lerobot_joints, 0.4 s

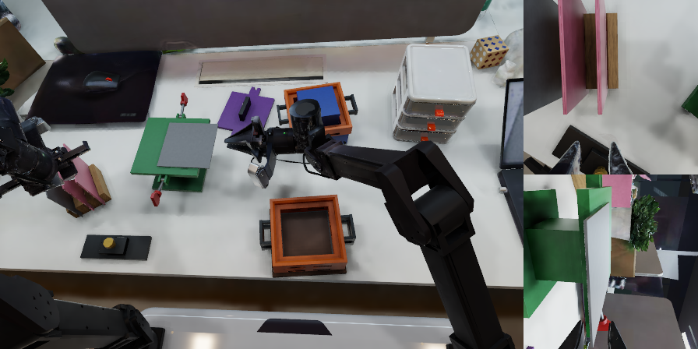R joints 35 135 90 35 -52 -100, 413 152 117, 4 99 -12, 0 12 99, 17. L joints 30 84 80 -64 -1 -4, 288 476 178, 28 18 -94, 56 -83 0, 15. Camera -11 -9 742, 48 12 -87, 6 -99 -11
{"right_j1.pos": 35.3, "right_j2.pos": 135.5, "right_j3.pos": 89.9, "right_j4.pos": 34.9, "right_j5.pos": -51.5, "right_j6.pos": -100.2, "right_grip.pos": 20, "left_j1.pos": 29.6, "left_j2.pos": 83.8, "left_j3.pos": 80.3, "left_j4.pos": -64.3, "left_j5.pos": -0.8, "left_j6.pos": -3.6, "left_grip.pos": 17}

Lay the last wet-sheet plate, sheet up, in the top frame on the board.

{"right_j1.pos": 37.9, "right_j2.pos": 140.6, "right_j3.pos": 96.2, "right_j4.pos": 34.3, "right_j5.pos": -48.2, "right_j6.pos": -99.3, "right_grip.pos": 20, "left_j1.pos": 29.6, "left_j2.pos": 83.8, "left_j3.pos": 80.3, "left_j4.pos": -64.3, "left_j5.pos": -0.8, "left_j6.pos": -3.6, "left_grip.pos": 17}
